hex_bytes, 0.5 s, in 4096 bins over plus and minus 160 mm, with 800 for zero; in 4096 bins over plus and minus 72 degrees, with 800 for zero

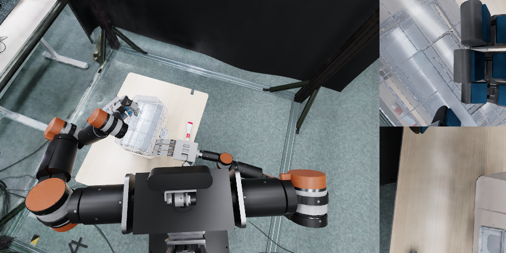R -89 1127 215, -14 99 -4, 71 7 -70, 139, tips -101 -33 150, -163 -200 127, -132 -216 127, -103 -234 125. L -304 993 445, 46 85 -25, -79 52 32, 0, tips -101 72 131, -86 93 120, -47 85 85, -23 101 74. Camera 1222, 0 94 35, 100 1 0

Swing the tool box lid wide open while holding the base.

7E37D07FA80080080000E8008008008008008008008008008008008008038187E48257FF80BFFF800800800800800800800800800800800800
